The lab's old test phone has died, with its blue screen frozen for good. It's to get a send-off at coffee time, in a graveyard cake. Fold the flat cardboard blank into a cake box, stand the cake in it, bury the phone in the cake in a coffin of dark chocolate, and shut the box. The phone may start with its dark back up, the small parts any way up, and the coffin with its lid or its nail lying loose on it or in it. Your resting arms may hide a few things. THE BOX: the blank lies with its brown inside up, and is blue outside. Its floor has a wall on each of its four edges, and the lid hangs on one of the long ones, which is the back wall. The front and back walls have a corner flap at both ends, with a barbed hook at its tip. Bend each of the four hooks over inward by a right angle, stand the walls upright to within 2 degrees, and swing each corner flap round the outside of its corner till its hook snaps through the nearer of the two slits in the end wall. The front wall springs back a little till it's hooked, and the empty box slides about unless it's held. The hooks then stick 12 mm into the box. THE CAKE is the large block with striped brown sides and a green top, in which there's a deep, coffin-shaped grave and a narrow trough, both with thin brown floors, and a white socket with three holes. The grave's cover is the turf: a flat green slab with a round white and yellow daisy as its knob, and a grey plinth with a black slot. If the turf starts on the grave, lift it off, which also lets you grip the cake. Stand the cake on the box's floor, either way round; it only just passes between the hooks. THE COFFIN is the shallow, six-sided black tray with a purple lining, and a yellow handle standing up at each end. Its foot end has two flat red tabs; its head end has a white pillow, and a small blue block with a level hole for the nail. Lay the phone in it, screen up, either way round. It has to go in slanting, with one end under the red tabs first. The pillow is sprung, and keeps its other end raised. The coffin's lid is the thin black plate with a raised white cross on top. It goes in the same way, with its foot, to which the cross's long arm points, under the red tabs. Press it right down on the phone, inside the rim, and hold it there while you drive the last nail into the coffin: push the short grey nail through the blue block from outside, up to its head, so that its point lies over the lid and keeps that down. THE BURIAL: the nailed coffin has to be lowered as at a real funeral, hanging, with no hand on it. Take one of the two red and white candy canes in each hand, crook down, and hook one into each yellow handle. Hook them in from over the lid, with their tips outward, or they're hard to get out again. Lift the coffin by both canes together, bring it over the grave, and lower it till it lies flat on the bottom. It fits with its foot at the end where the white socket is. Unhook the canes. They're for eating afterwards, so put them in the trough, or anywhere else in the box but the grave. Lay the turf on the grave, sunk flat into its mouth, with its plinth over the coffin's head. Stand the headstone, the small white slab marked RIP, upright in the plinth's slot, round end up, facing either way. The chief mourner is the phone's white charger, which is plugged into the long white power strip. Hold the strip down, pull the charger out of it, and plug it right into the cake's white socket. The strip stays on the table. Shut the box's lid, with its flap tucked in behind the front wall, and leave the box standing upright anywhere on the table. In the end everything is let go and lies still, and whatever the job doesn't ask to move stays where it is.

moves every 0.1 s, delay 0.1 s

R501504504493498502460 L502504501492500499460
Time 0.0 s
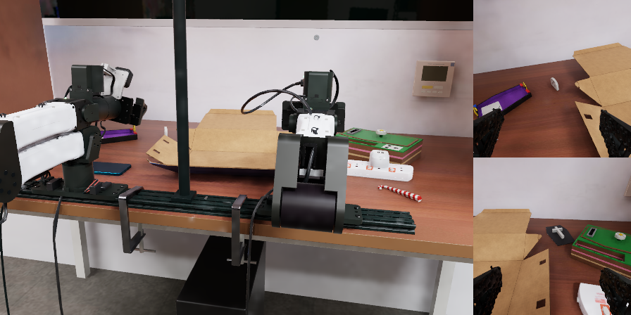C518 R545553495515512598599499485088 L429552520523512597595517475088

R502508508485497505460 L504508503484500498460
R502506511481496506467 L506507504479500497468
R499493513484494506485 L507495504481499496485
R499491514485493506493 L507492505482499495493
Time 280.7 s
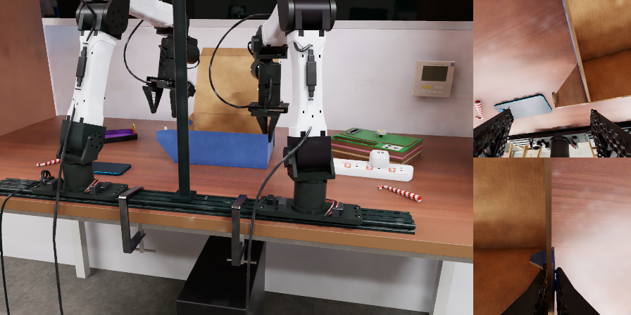C518 R520575511501600499598499482005 L450561527487598485586503449077

L507485498506473496500
L506489494504472497500
L505490491503471498500
L505494490502471498500
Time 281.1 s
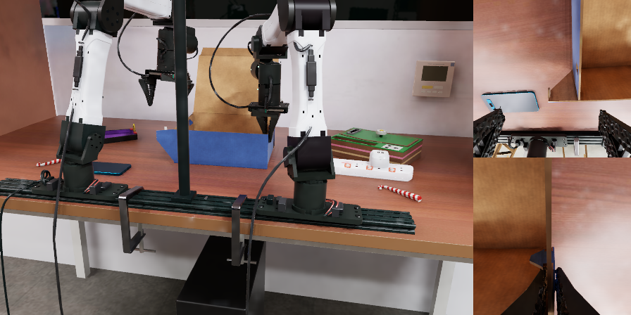C518 R520575511501600499598499482005 L451556528493599491596504474086

L504498489502471498500
L505502488502471498500
L505506488502472498500
L507510492503472498500
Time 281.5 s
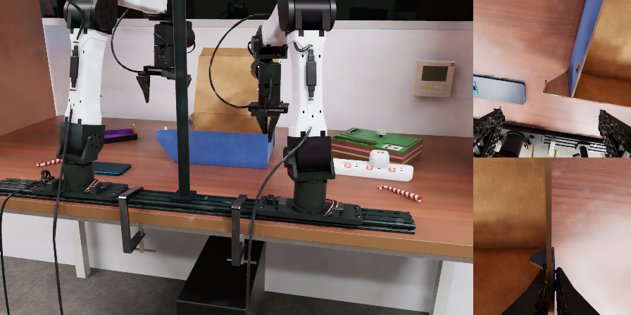C518 R520575511501600499598499482005 L451554526497600494600503501086

L507513492503472498500
L507515491501477499500
L506515491500481499500
L505515492500484499500
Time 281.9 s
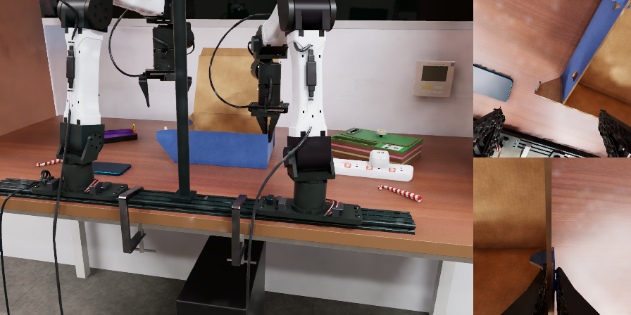C518 R520575511501600499598499482005 L452556526499600498598501522086

L505514492501486499500
L505513492501488499500
L504510493500492500500
L503508493499495500500
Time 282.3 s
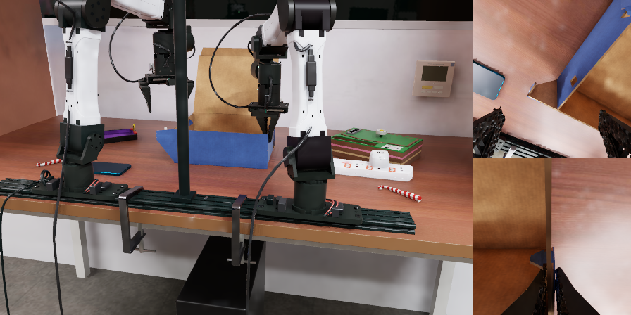C518 R520575511501600499598499482005 L453559525500600501594499534086

L503507494499497500500
L502507494
L503507494
L503506494
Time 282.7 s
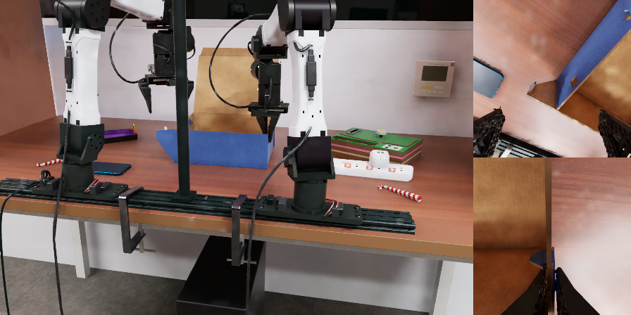C518 R520575511501600499598499482005 L453559525500600501593499537086

L503506494
L503506494
L503506494
L503506494
L502505496
L501503498
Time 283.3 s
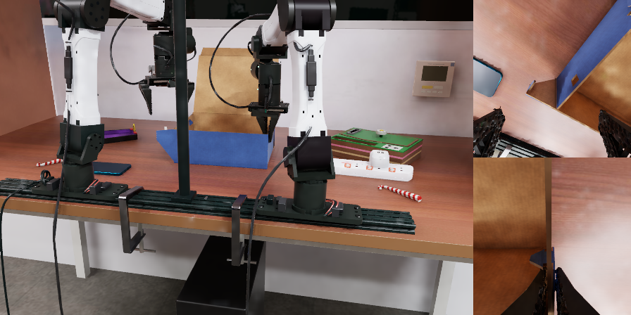C518 R520575511501600499598499482005 L453560524500600500593500537086

L500502499
hold
L501501499
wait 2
L501507498
L501514496
L500519494
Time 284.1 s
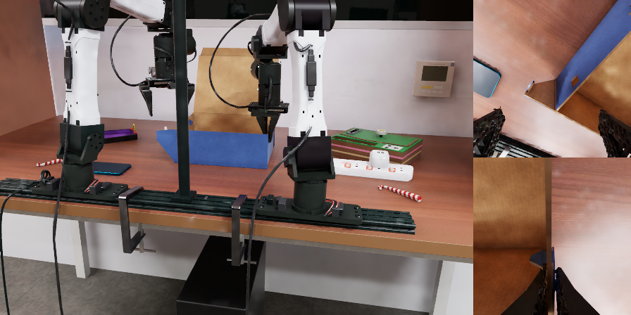C518 R520575511501600499598499482005 L453561524501600501593499537086

L499520493
L500518494
L500515495
L500512496
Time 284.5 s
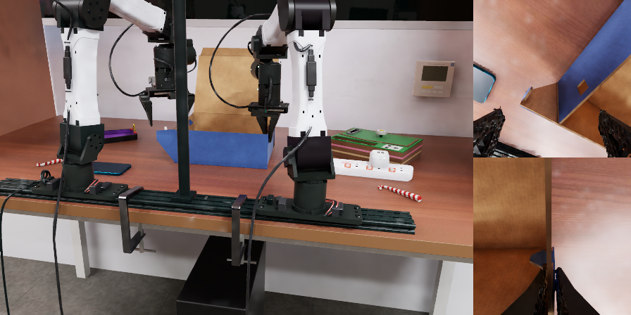C518 R520575511501600499598499482005 L453568522500600500593500537086

L500508497
L500507497
L500508497
L500509496
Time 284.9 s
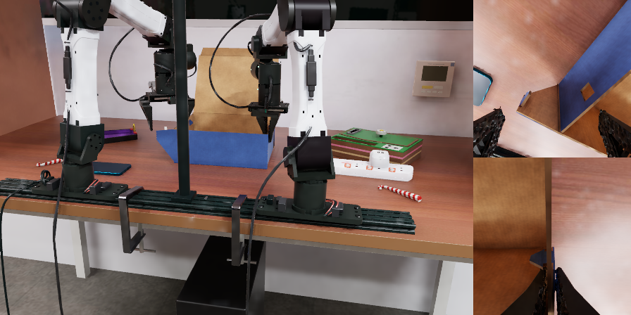C518 R520575511501600499598499482005 L453571522500600500593500537086

L500509496
L500507497
L500505498
L500502499
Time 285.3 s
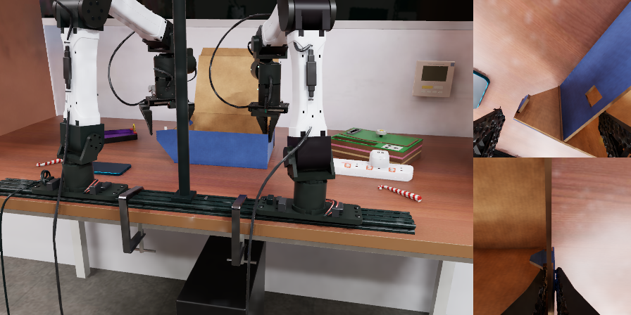C518 R520575511501600499598499482005 L453573521500600500593500537086

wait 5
L506501502499501500500
L512501505499502500500
L517501509499506500500
L519500514499509500500
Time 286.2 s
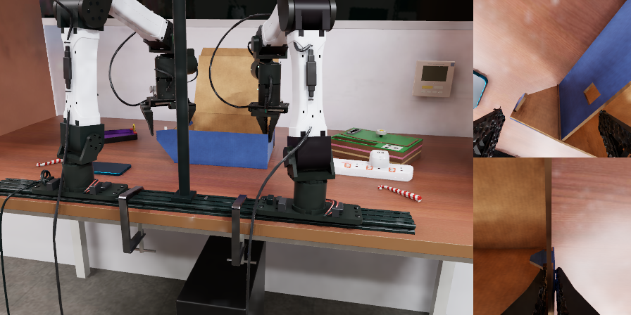C518 R520575511501600499598499482005 L455573521500600500593499536086

L518501515499511500500
L519500515500513500500
L519500512499512499500
L521500506499515498500
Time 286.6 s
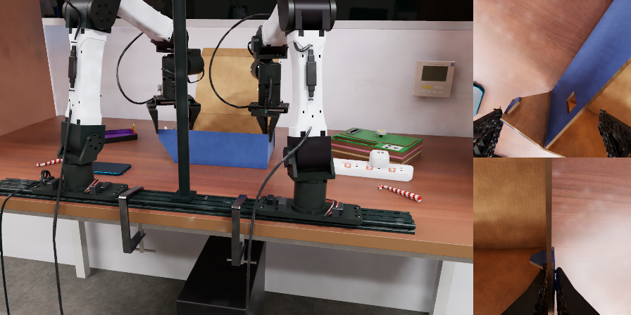C518 R520575511502600499598498482005 L457573525497600502596502529086

L521500502498517497500
L521500499497518497500
L521501498497519497500
L520502496497519497500
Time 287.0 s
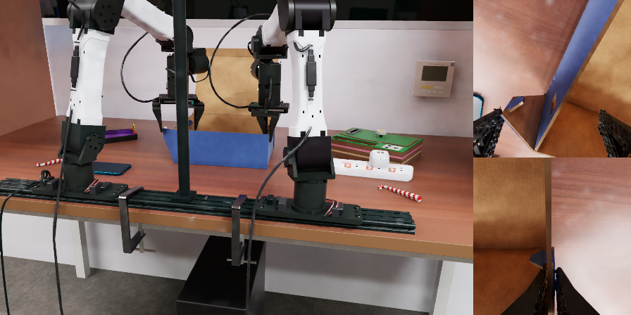C518 R520575511502600499598498482005 L460573526497600503599502516086

L519502495497520498500
L516502497497515498500
L511502500497510498500
L509502502497506498500
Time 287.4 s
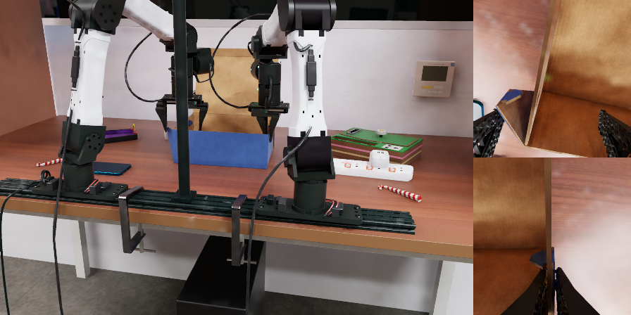C518 R520575511502600499598498482005 L463573524498600502600502501086

L508502502497505498500
L508502502498504499500
L508502502498503499500
L507502502498503499500
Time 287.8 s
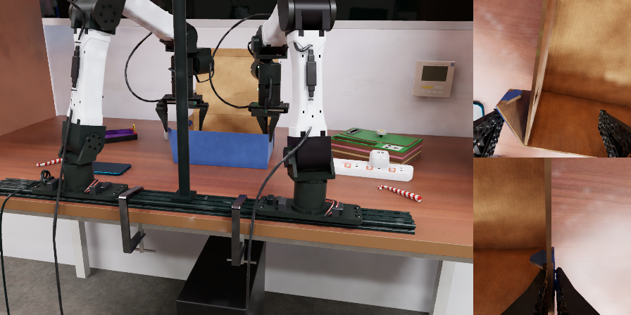C518 R520575511502600499598498482005 L463573524499600502600501499086

L507502502498503499500
L507502502498503499500
L507502502498503499500
L507502502498503499500
L506502502498503499500
L504502501
L502501500
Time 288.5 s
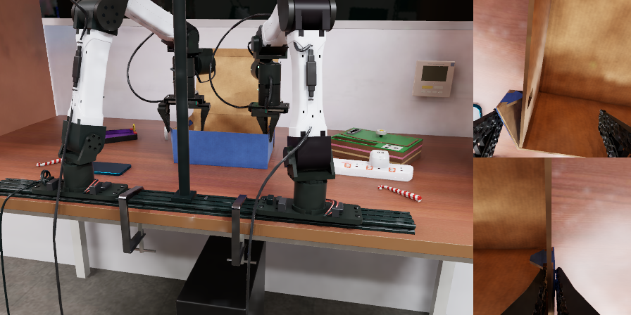C518 R520575511502600499598498482005 L465573524500600501600500497086

hold
hold
L497500500500503500460
L492500499500505501460
